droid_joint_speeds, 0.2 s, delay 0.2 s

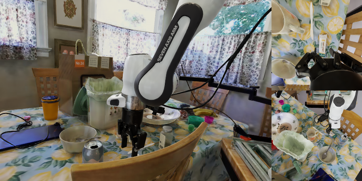R joints 1 26 -6 -135 8 162 -61, 502 -58 63, 1 0 -100, -75 67 0, 62. Camera 414 460 408, 15 -96 -22, -98 -18 8

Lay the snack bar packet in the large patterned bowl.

[-0.02, 0.09, 0.02, 0.04, 0.01, 0.05, -0.01, 0.30]
